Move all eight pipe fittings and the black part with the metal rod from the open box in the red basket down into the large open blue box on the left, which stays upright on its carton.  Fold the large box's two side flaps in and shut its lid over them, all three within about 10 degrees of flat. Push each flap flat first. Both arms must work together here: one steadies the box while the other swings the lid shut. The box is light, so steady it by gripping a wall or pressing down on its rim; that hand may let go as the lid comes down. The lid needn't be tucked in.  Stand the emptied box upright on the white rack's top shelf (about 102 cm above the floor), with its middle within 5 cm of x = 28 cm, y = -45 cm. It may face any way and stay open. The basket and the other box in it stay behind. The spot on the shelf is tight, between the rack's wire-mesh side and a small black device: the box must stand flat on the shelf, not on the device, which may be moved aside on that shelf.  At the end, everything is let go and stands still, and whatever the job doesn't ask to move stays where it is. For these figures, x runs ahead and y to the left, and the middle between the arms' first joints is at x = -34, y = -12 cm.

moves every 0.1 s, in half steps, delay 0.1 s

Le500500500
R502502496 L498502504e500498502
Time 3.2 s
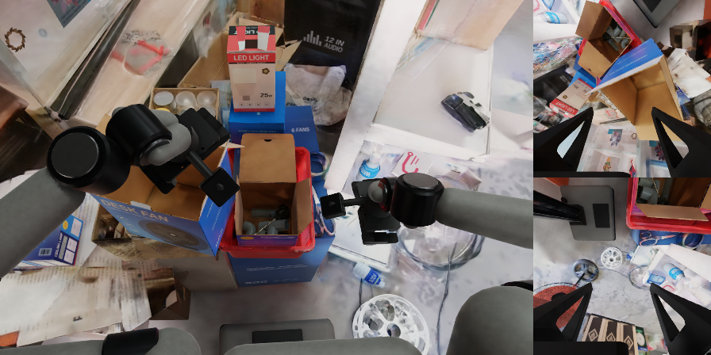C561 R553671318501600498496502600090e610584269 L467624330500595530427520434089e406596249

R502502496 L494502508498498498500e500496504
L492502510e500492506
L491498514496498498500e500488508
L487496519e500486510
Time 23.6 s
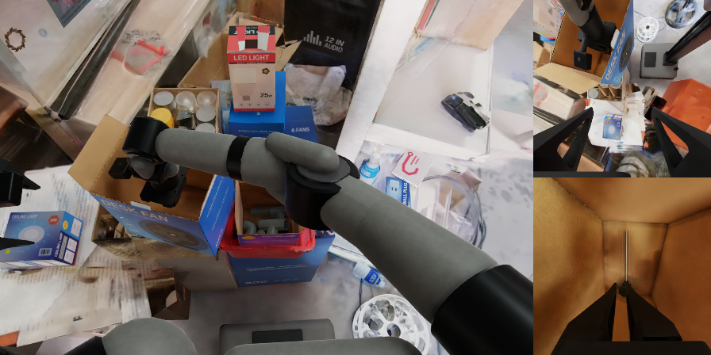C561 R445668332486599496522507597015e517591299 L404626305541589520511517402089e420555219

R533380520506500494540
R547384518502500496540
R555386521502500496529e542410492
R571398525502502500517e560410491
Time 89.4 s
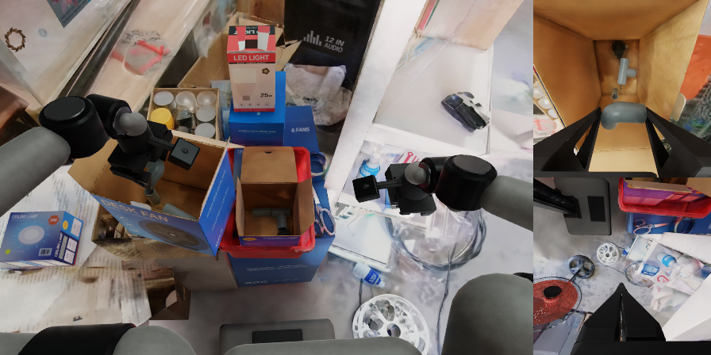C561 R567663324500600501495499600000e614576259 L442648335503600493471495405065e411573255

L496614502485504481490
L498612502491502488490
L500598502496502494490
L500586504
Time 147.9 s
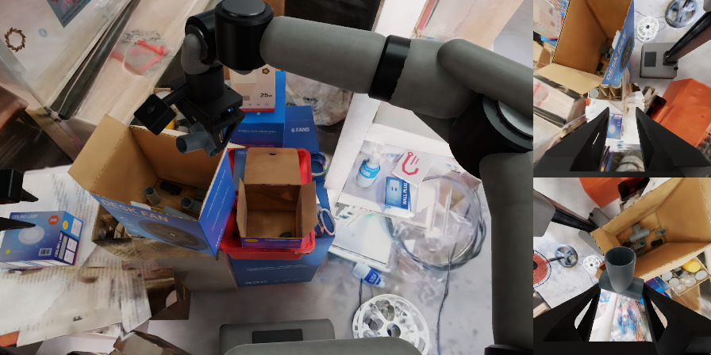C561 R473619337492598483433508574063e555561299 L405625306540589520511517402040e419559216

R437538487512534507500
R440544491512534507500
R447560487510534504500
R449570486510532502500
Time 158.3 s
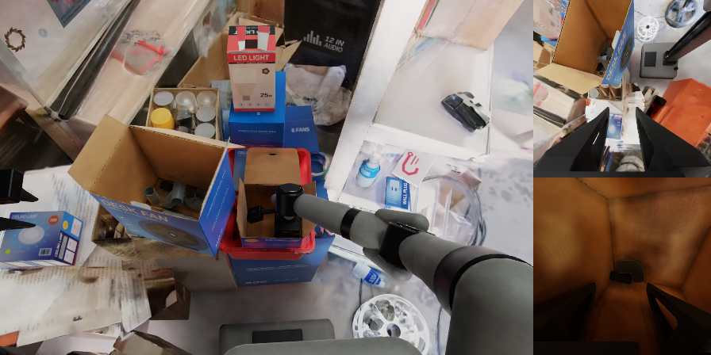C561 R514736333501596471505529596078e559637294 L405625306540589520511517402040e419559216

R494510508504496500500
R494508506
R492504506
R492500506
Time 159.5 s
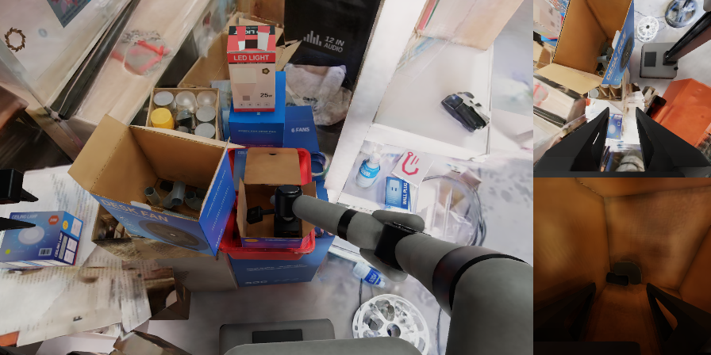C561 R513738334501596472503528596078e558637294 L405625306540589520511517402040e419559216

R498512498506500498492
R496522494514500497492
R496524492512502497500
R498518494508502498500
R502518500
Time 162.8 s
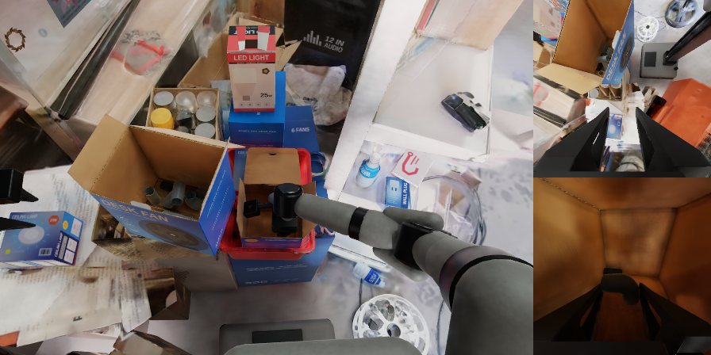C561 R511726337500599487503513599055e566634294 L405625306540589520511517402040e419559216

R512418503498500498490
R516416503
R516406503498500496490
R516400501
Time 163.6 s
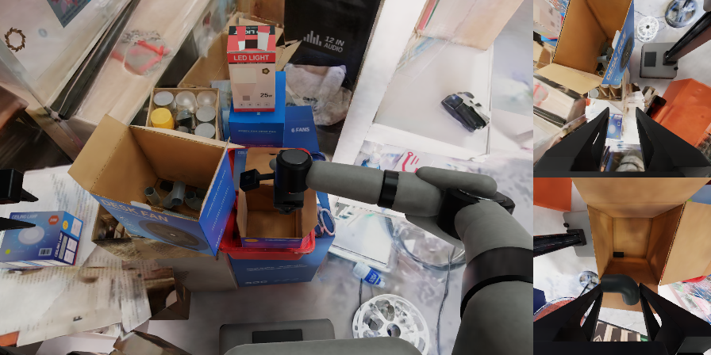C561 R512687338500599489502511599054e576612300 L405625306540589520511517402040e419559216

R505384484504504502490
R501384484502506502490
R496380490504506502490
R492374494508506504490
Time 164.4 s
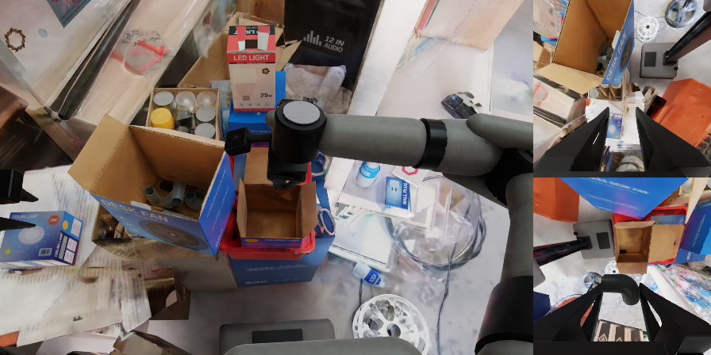C561 R507641332495600496506505600054e578582301 L405625306540589520511517402040e419559216

R448386494510506504490
R437398487508506504490
R417418486504504504490
R403432485500504504490
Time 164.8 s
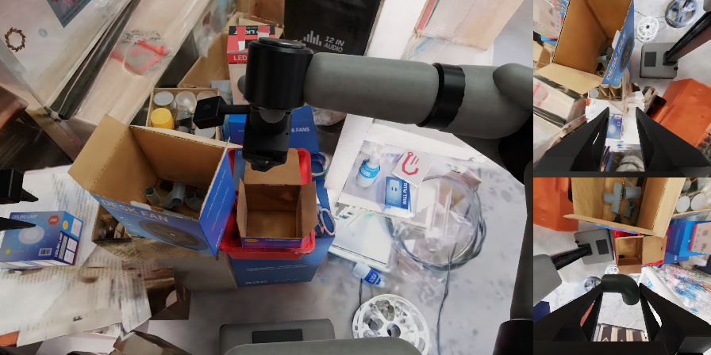C561 R496620330491600501510500599054e568565298 L405625306540589520511517402040e419559216

R391472487496504502490
R385502487494506502490
R393546485490506500490
R408572488490508498490e397538511
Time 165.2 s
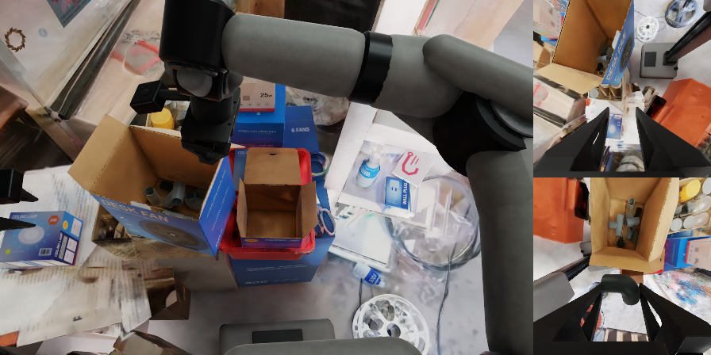C561 R475616330488599500515502599054e549560299 L405625306540589520511517402040e419559216

R430596489492510496490e417548512
R446606491496510494490
R463610488496510494490
R473612485498510496490
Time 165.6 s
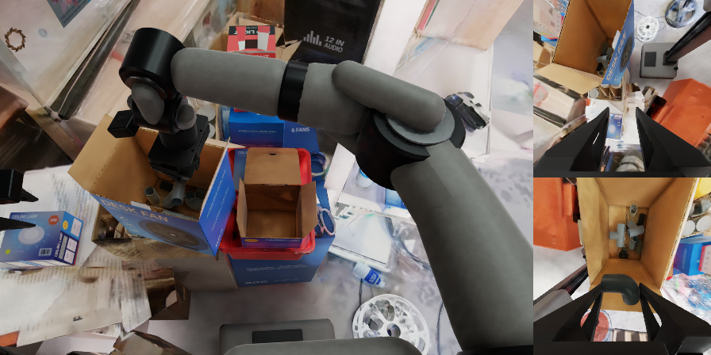C561 R462634329492600498523504597054e533568301 L405625306540589520511517402040e419559216

R485616483498510496490e459522488
R491616482498510496490e461522486
R497610484500510496490
R493608484500508500490
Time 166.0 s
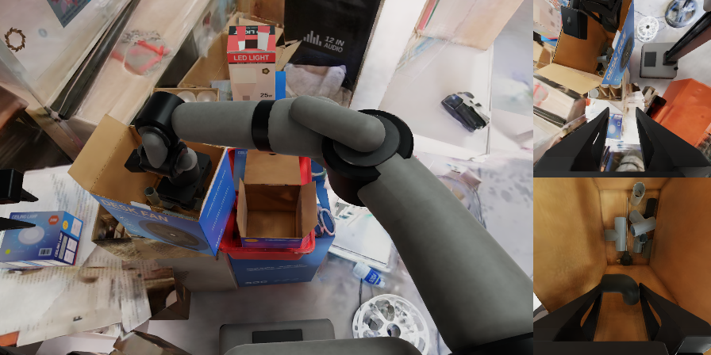C561 R460658327496600499530502595054e525576300 L405625306540589520511517402040e419559216

R501606486
R500596492e478544495
R496572502502502502490e476530491
R494556500
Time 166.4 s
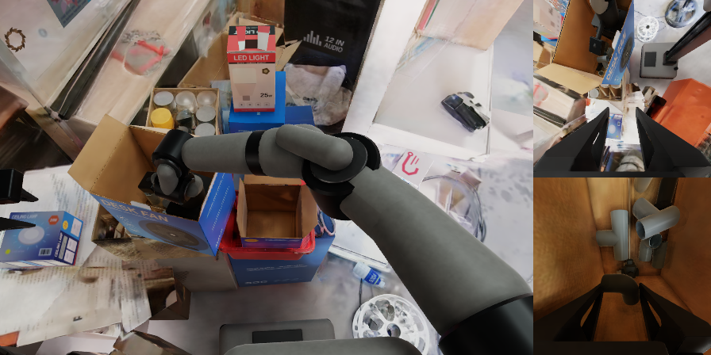C561 R461678326496600500533501594054e522585300 L405625306540589520511517402040e419559216

R496540500
R502534506502500500490
R502520504500500500514
R500508500500500500512
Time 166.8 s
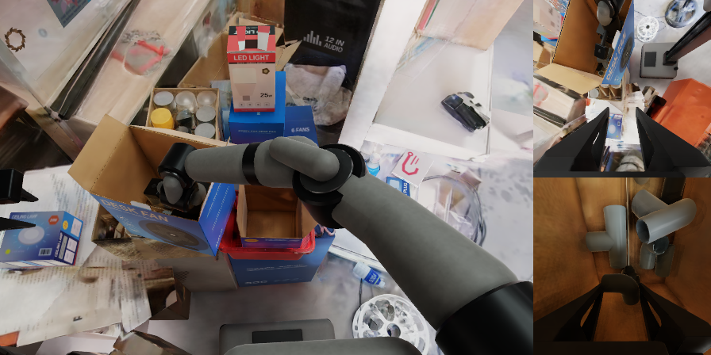C561 R460686327496600501534501594055e520589299 L405625306540589520511517402040e419559216

R498502498498500500509
hold
hold
R500502496
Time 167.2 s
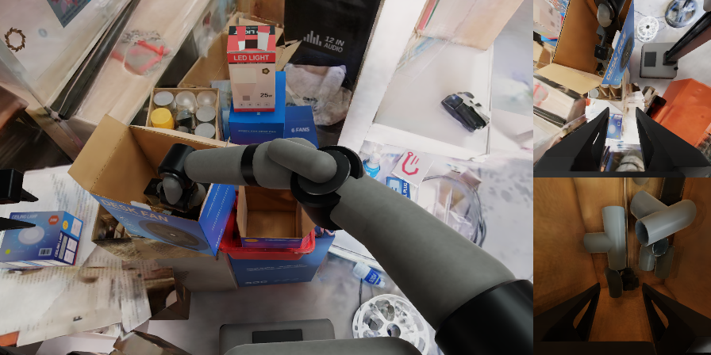C561 R460686327495600501534500594065e519590299 L405625306540589520511517402040e419559216

hold
hold
hold
hold
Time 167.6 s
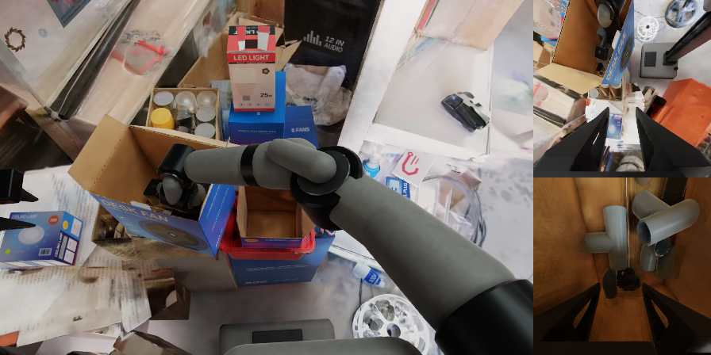C561 R460686327495600501534501594065e519590299 L405625306540589520511517402040e419559216

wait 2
R504472508504500500500
R505444518506500498500
R507412520506502498500
R507396516
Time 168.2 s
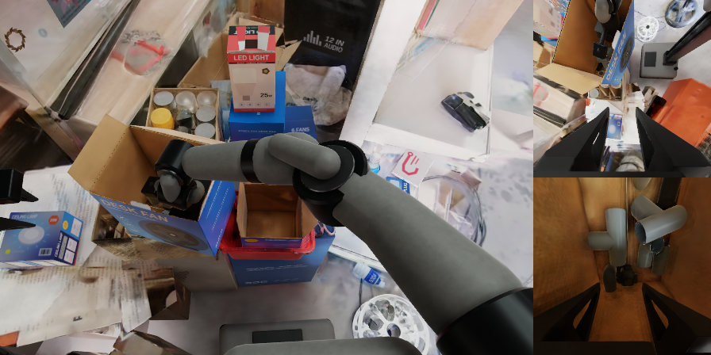C561 R460680327496600502532499595065e520585299 L405625306540589520511517402040e419559216

R504384510500498506500
R500378510497496514500
R504376508493492522496e558418493
R510378508491490526500e570426493
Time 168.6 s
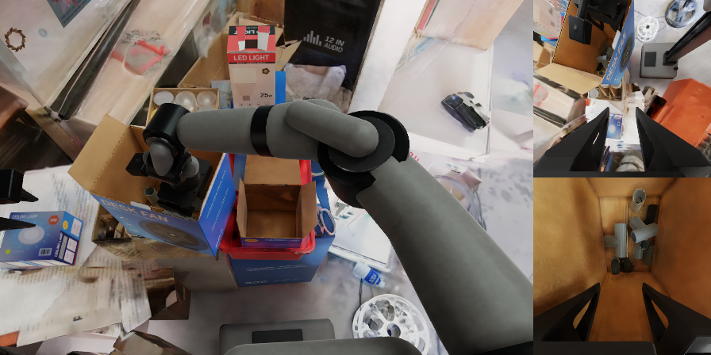C561 R459658327489599498529505595064e527572298 L405625306540589520511517402040e419559216

R519376515491490530500
R525374517488492533500
R551386520489492527500
R567394523491494526500
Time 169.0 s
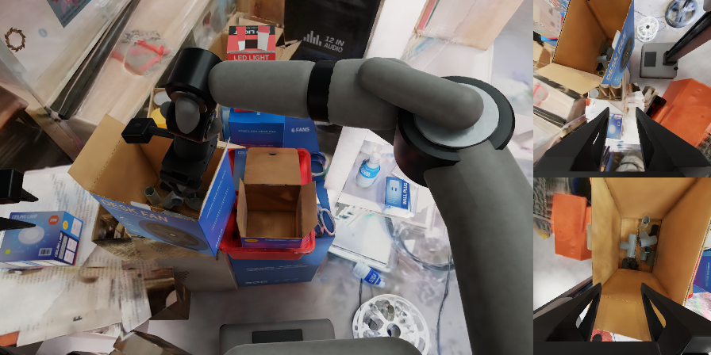C561 R463636327471595486519520596061e543560297 L405625306540589520511517402040e419559216

R587420520493494518500
R599442521496496510500
R605484519496496500500
R605514517496496492500
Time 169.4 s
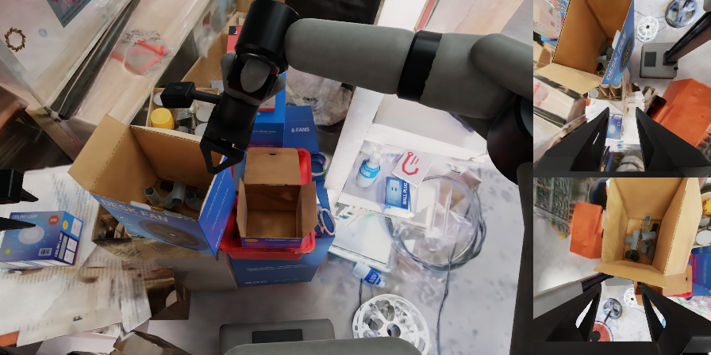C561 R480622330462590479511527595061e560554293 L405625306540589520511517402040e419559216

R598554511497494484500
R586572510499492482500e530522503
R568590505499490482500e517534517
R558602501497492480500
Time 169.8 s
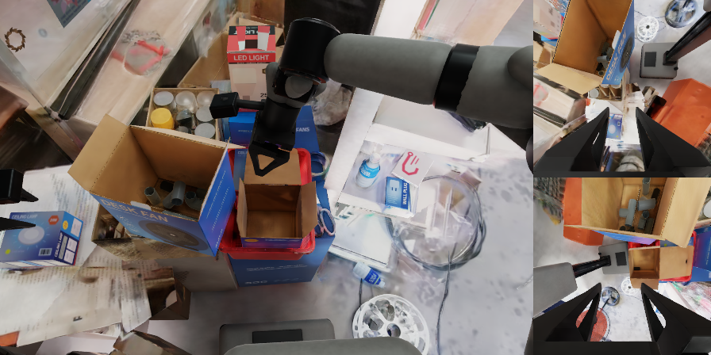C561 R498634333474594476510527596061e567556291 L405625306540589520511517402040e419559216

R548610500497492478500
R534610502499488480500
R522614499499486480500
R520618499499488480500
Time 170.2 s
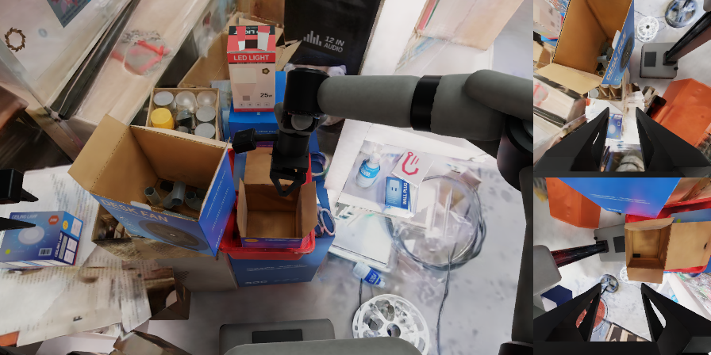C561 R509656333491596472509528595061e566564297 L405625306540589520511517402040e419559216

R510618500501488482500
R508616500501488484500
R504604502503490486500e469578527
R500594502503492488500e473574521
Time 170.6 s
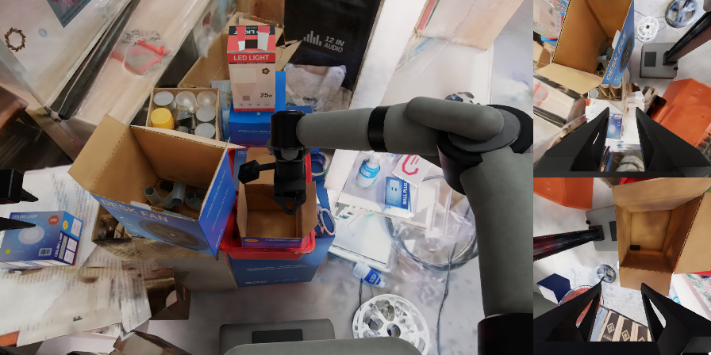C561 R513679333506596472506528596061e558577303 L405625306540589520511517402040e419559216

R500574502502496492500
R498558508502496496500
R503542512504498496500
R503532514
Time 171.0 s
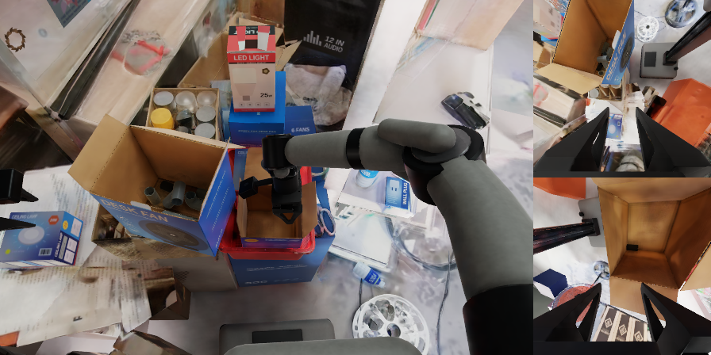C561 R514693334512595472505527596061e554588306 L405625306540589520511517402040e419559216

R498516508
R498506506
R496500506
R498500506
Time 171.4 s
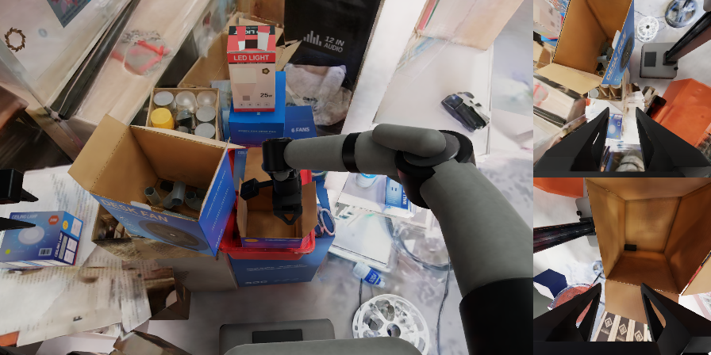C561 R514696334513595472505527596061e553591306 L405625306540589520511517402040e419559216

R498500506
R498500506
R500500506
hold
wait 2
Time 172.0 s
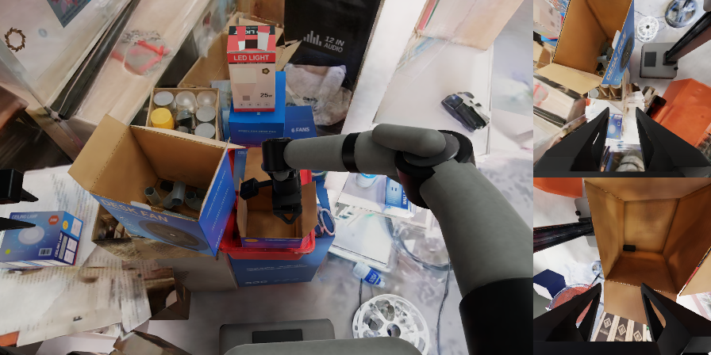C561 R514697335513596473505526596061e554592306 L405625306540589520511517402040e419559216

Re522520501
Re542542502
R501502488e550558498
R508504492e550564494
R504500492e551572490
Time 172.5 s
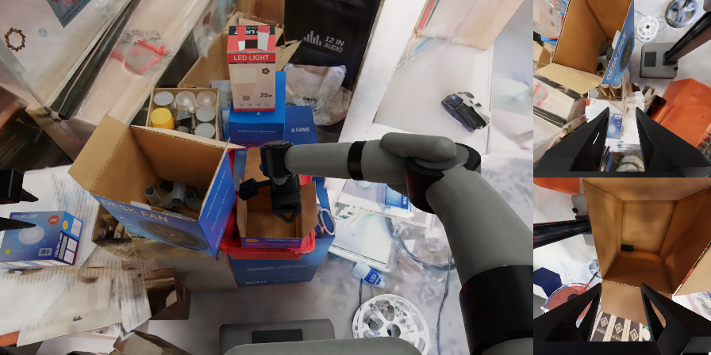C561 R514697336515596475502525597061e559598306 L405625306540589520511517402040e419559216

R494494496498506504500e547576486
R496496496498508504500e545584480
R498496496500508504500e545598472
R498494502502506502500e546616464
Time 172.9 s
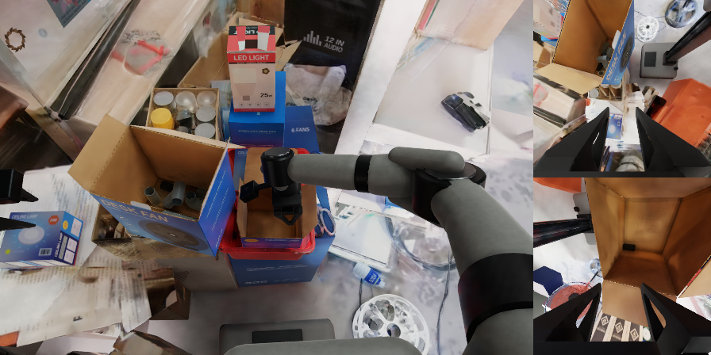C561 R515697335515595474502526597061e564606305 L405625306540589520511517402040e419559216

R498494502e540614464
Re534600466
Re527580471
R502496502502506502500
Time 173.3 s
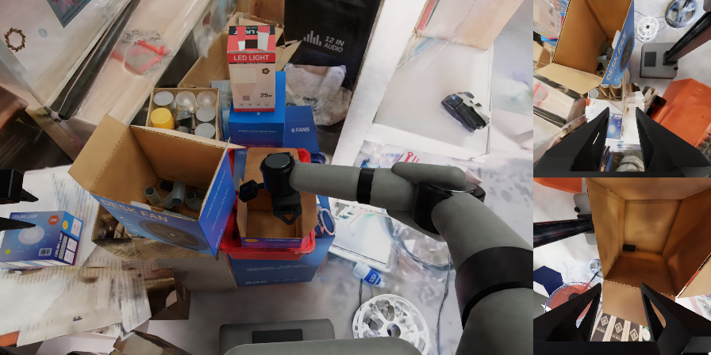C561 R514697335515595474501526596061e567613303 L405625306540589520511517402040e419559216

R502496502502506502500
R502494506e511532486
R500492508e509532488
R500494502
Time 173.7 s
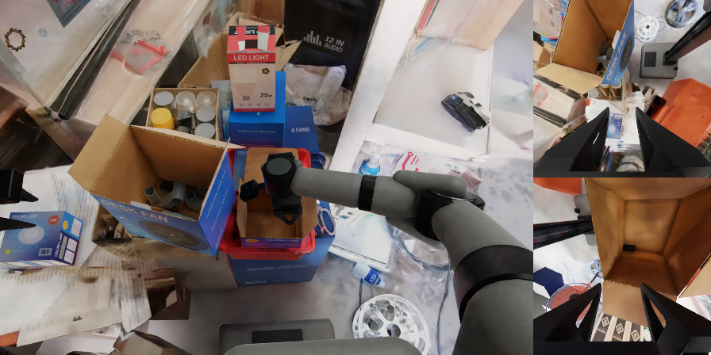C561 R514697335514596474502526596061e568617301 L405625306540589520511517402040e419559216

R504498502
R502496506
R500496506
hold
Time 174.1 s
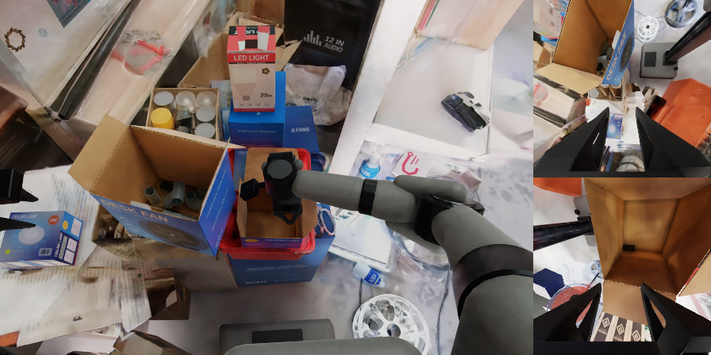C561 R514697335513596474503526597061e569620301 L405625306540589520511517402040e419559216

hold
hold
hold
hold
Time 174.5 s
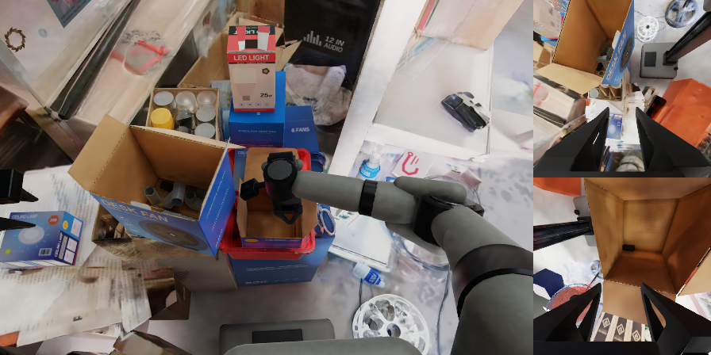C561 R514697335513596474503526597061e569620300 L405625306540589520511517402040e419559216

hold
R500524494500500498500
R499548488502498496500
R503572488504496494500
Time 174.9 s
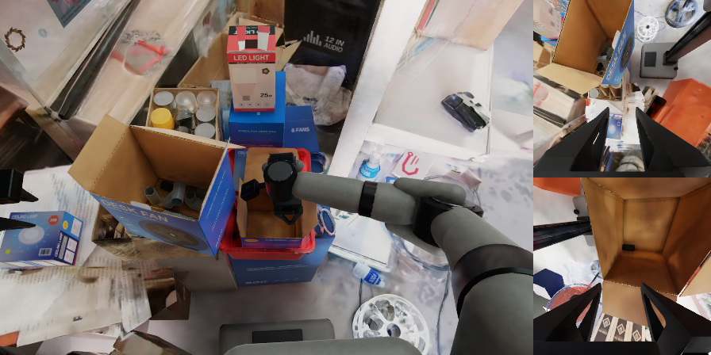C561 R515699335514596474504525597061e569622300 L405625306540589520511517402040e419559216

R498574494506494492500e470522497
R500558494504492492500e472506503
R496552496504492492500
R496558504508492490500
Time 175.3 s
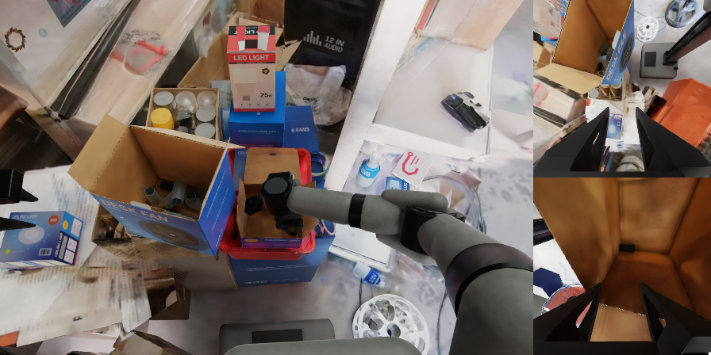C561 R517712333520595477505522597061e564627298 L405625306540589520511517402040e419559216

R496548498506492492500
R492554490500492494500
R488562495502494492500
R488570493500498490500e436526491
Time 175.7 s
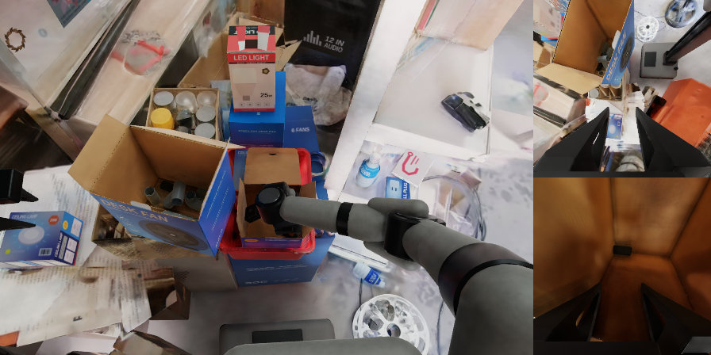C561 R519723333527594480504519598061e558631297 L405625306540589520511517402040e419559216

R484562491498498494500e438522491
R482542497500498498500
R484532501
R490530502500498502500
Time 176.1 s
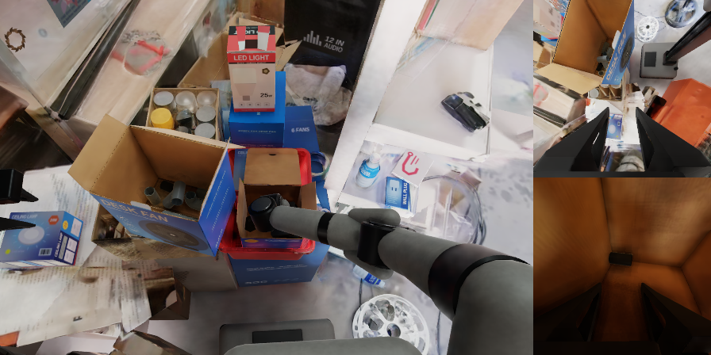C561 R518734332532592479506520598061e549635295 L405625306540589520511517402040e419559216

R494528502
R492522504
R490514504502498504500
R490510508
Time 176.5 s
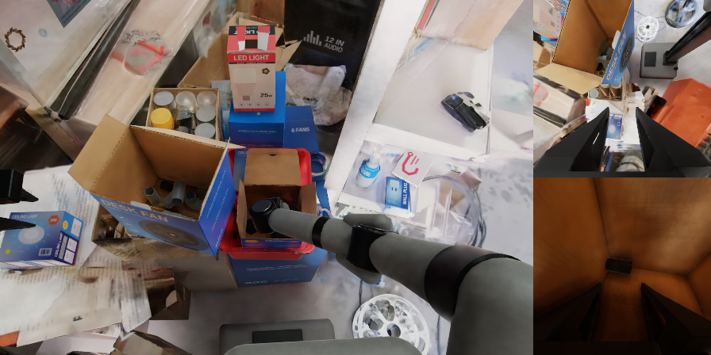C561 R519739332532592478507521598061e545637294 L405625306540589520511517402040e419559216

R494508510
R496510508
R492510508504498504500
R494510508504498504500
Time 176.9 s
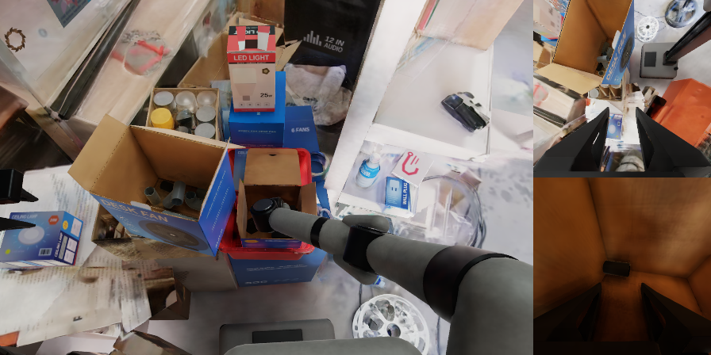C561 R519741332530593478508521598061e544638294 L405625306540589520511517402040e419559216

R496508508
R496506506
R492502506
R492500506
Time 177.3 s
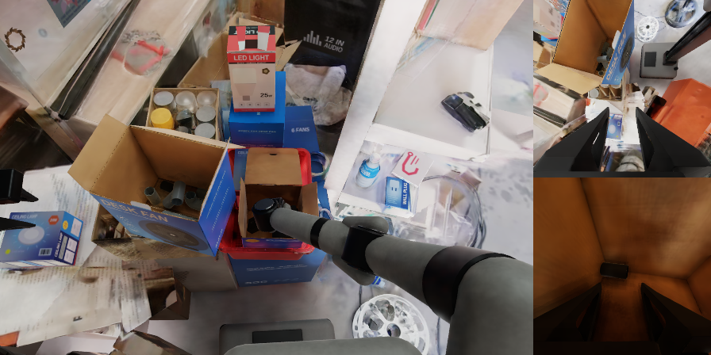C561 R519742333530593478508520598061e543638294 L405625306540589520511517402040e419559216

R494500506
R494500506
R496500504
R496500502
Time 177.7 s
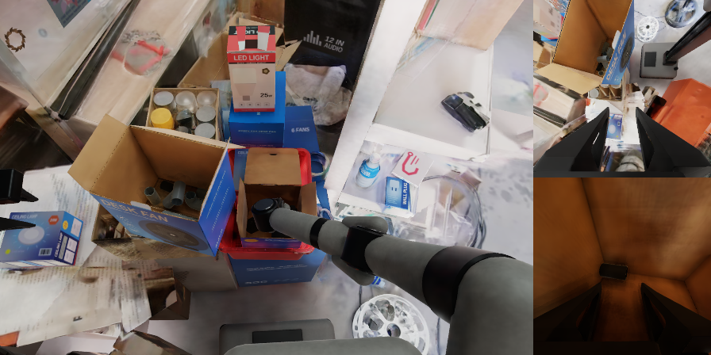C561 R519742333529593479507520598061e543638294 L405625306540589520511517402040e419559216

hold
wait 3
R492510496498502502500
R482522491498502504500
R482526491498502504500
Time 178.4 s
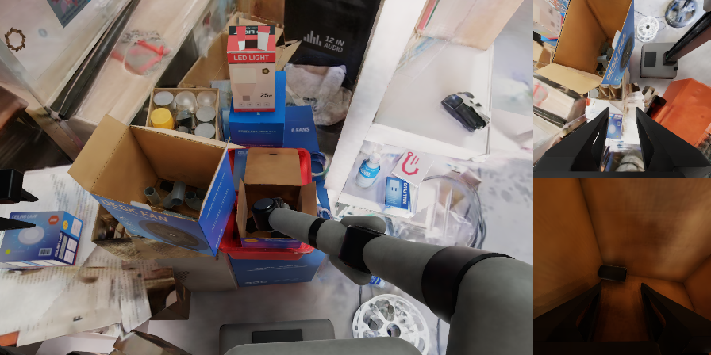C561 R518743333529593479507520598061e541638293 L405625306540589520511517402040e419559216

R484526491498502504500
R494522496
R496518496
R496512500
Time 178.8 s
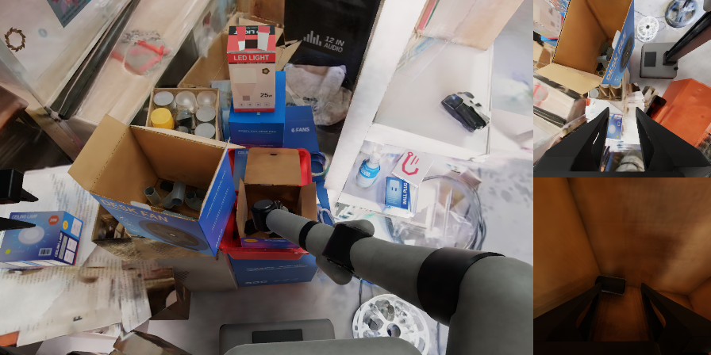C561 R517748333527594478509521597061e535638293 L405625306540589520511517402040e419559216

R496508506
R494508510
R494508510
R497502524506496500500
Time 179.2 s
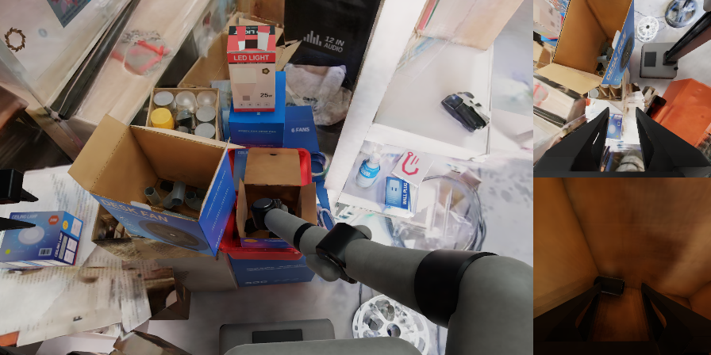C561 R517748334527593475509523597062e533639293 L405625306540589520511517402040e419559216

R502498536512494499500
R506486542514494499500
R510476549516492497500
R500500500500500500500
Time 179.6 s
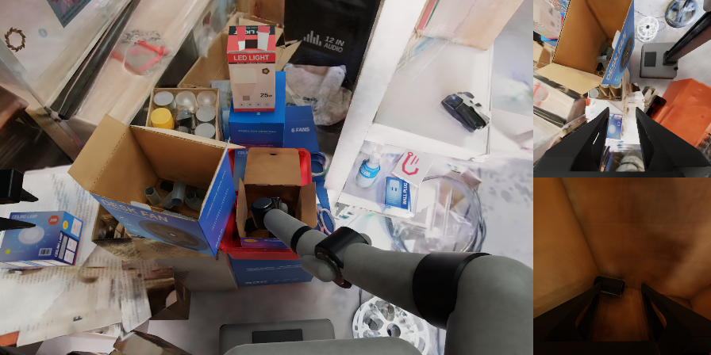C561 R517748334527592474509525596062e533641292 L405625306540589520511517402040e419559216

R500500500500500500500
R495508478494502502500
R503504488
R504500498
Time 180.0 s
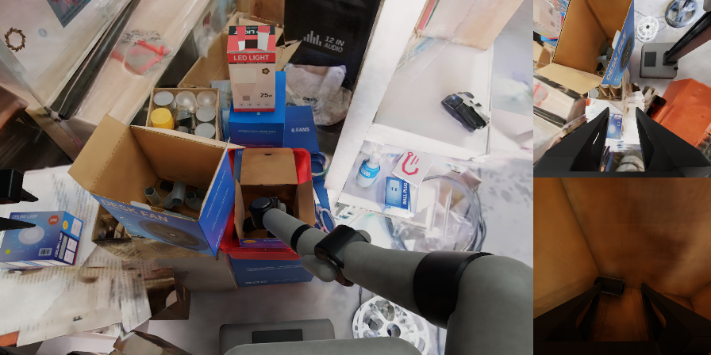C561 R515748335527593475507524597061e532640292 L405625306540589520511517402040e419559216

R504500500
R504500500
R504500500
hold
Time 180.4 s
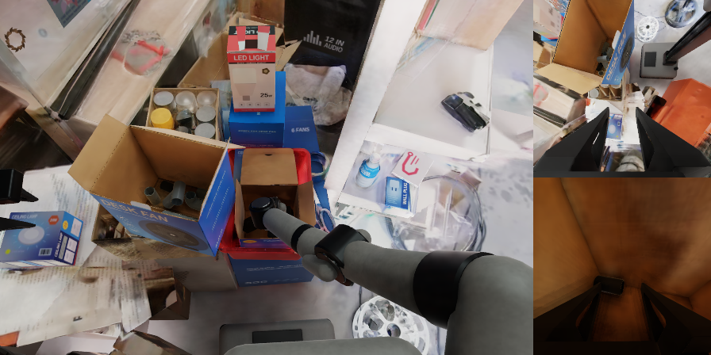C561 R516748335527593475507524597061e532640292 L405625306540589520511517402040e419559216

hold
R504500498
R504500498
R504500500
